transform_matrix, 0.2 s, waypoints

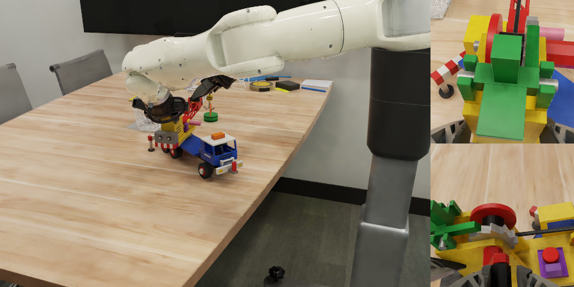R 518 -30 188, 74 23 -63, 7 -96 -26, 12. L 575 43 137, 14 -69 -71, -98 -20 -1, 41. Camera 47 1043 529, 33 -86 -38, -93 -36 -1
right matrix: 0.669 0.073 0.739 0.518 -0.148 -0.962 0.230 -0.030 0.728 -0.263 -0.633 0.188; gripper: 0.012
left matrix: 0.134 -0.981 0.144 0.575 -0.695 -0.196 -0.692 0.043 0.707 -0.007 -0.708 0.137; gripper: 0.041

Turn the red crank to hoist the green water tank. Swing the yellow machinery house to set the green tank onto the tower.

right matrix: 0.671 0.065 0.739 0.519 -0.150 -0.964 0.221 -0.041 0.726 -0.259 -0.637 0.180; gripper: 0.000
left matrix: 0.135 -0.980 0.143 0.575 -0.694 -0.197 -0.692 0.043 0.707 -0.006 -0.707 0.137; gripper: 0.029
